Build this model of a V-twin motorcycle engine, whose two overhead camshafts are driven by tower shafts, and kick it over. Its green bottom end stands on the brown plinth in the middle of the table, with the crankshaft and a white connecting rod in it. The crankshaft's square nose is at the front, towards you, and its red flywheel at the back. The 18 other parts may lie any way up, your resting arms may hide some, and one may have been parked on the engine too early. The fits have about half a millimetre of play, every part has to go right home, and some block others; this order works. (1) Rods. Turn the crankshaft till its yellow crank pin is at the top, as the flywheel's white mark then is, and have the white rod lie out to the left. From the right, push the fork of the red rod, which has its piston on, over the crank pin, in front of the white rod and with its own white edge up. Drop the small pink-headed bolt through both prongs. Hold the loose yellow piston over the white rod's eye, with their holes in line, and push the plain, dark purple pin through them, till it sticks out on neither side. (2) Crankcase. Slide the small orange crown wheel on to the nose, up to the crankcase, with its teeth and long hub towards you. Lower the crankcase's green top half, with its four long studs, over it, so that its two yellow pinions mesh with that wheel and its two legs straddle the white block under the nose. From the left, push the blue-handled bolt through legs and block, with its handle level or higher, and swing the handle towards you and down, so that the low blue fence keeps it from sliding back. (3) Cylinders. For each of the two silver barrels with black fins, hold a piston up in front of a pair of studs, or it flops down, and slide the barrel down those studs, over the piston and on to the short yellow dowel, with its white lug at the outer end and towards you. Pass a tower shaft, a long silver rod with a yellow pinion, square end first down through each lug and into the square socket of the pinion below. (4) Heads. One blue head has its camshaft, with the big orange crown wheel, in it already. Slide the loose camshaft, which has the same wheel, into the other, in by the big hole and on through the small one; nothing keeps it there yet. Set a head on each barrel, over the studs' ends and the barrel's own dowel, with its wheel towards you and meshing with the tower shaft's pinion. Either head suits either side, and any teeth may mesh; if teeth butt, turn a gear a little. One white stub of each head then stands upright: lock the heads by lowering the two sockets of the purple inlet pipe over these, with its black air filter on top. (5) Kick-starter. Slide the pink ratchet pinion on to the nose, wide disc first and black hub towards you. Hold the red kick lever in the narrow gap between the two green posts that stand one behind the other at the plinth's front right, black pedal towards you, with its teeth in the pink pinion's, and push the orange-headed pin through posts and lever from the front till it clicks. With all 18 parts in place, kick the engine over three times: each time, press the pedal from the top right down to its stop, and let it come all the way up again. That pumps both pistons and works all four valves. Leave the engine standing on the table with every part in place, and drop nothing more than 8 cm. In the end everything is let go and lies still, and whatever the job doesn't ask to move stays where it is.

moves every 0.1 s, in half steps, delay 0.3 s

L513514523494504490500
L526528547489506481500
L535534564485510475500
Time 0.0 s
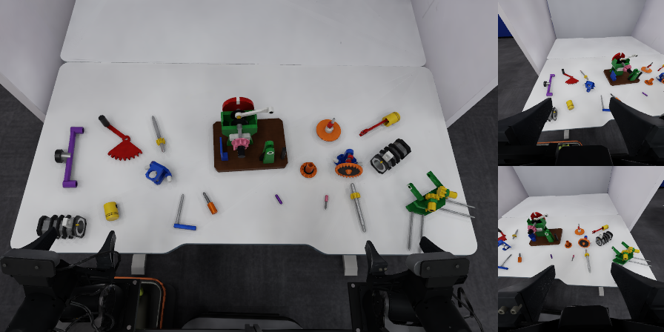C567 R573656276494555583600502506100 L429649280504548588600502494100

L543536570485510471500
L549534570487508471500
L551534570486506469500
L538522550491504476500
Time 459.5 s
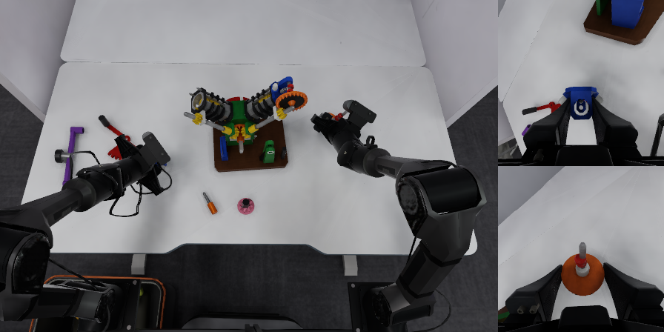C567 R563701368501567574582542461071 L444696338510581558550546427032

R500492504486526543490 L483498513498522546490
R498492504486526545490 L483496511498520544490
R500494502484526543490 L485496511498522544490
R500494502484526543490 L485496511496520544490
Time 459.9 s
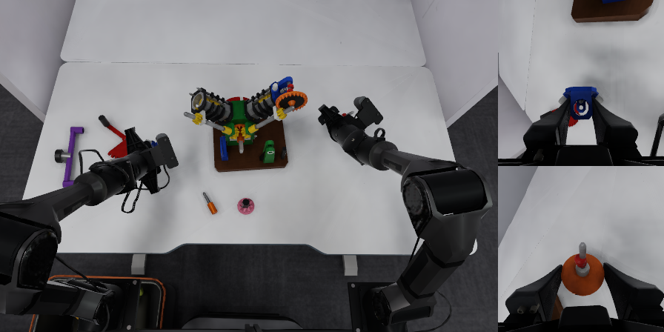C567 R564700368497573568564554445071 L443696340498582558527556422032

R502494500482526543490 L485496511496520544490
R502494500480526543490 L485496511496520544490
R500494498480526543490 L486496511496520544490
R500496496480524539490 L486496511494520544490
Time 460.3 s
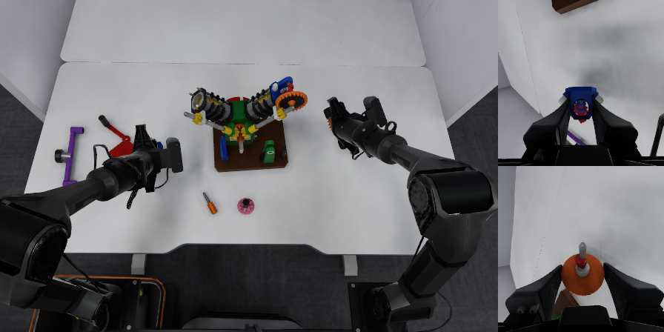C567 R564700368488578562542560432071 L442697342488581557502558418032

R496498496480520539490 L489496513494520546490
R494498498482520539490 L489496515494520546490
R492500500482520541490 L493498516492520546490
R490502500482520541490 L495498518492522548490
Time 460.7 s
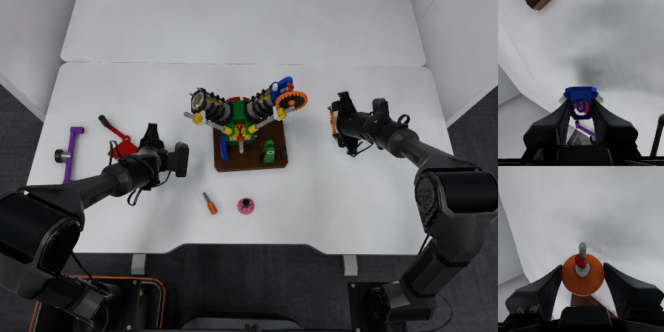C567 R564698368479580556518559422071 L442698343478580556479552417032

R490506498482520541490 L499498518490524549490
R492506496480520541490 L501498518490524549490
R492508496480518543490 L503498518490524549490
R490508496480518543490 L507498518490522547490
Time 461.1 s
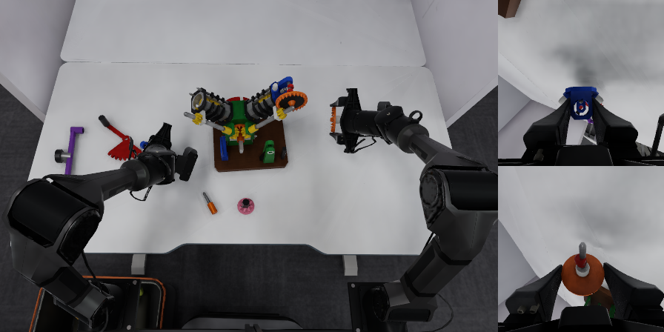C567 R563697368468579552498554416071 L443700345468577555457540419032

R490510496480518543490 L507496518490522549490
R490510498480518543490 L507492516488522549490
R490510498480518545490 L501488512488518547490
R490510498480518545490 L494486506490514543490
